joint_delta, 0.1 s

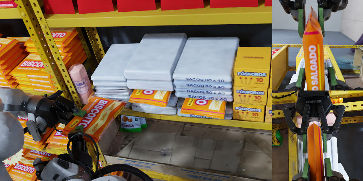R joints -17 -68 73 -138 -26 179 4, 289 257 404, 92 38 -9, 11 -1 99, 25. L joints 2 -2 33 -127 -58 53 -139, 359 280 393, -21 -98 1, -10 1 -99, 37. Camera -251 -203 1042, 72 33 -62, 25 -95 -20

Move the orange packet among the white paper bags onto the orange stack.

R500500500500500500500475 L500500499499498502499464
